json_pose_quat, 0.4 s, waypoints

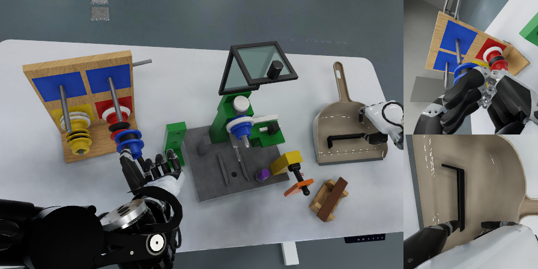R 475 -429 67, 25 6 -97, 96 10 25, 31, tips -34 98 197, -38 153 215, -44 110 161, -64 116 153, -85 122 146. L 343 214 215, 75 54 -38, -8 -49 -87, 35, tips 40 105 193, 43 174 206, 46 120 151, 68 124 144, 89 128 137. Camera 146 195 762, 39 -19 -90, -7 -98 18
{"right": {"position": [0.475, -0.429, 0.067], "rotation": [0.073, 0.664, 0.737, 0.105], "gripper": 0.031, "thumb": [-0.034, 0.098, 0.197], "index": [-0.038, 0.153, 0.215], "middle": [-0.044, 0.110, 0.161], "ring": [-0.064, 0.116, 0.153], "little": [-0.085, 0.122, 0.146]}, "left": {"position": [0.343, 0.214, 0.215], "rotation": [0.442, -0.795, 0.239, -0.338], "gripper": 0.035, "thumb": [0.040, 0.105, 0.193], "index": [0.043, 0.174, 0.206], "middle": [0.046, 0.120, 0.151], "ring": [0.068, 0.124, 0.144], "little": [0.089, 0.128, 0.137]}}

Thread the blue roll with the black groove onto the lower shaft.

{"right": {"rotation": [0.073, 0.663, 0.737, 0.105], "gripper": 0.032, "thumb": [-0.033, 0.098, 0.196], "index": [-0.038, 0.152, 0.215]}, "left": {"position": [0.348, 0.198, 0.206], "rotation": [0.427, -0.798, 0.238, -0.353], "gripper": 0.019}}
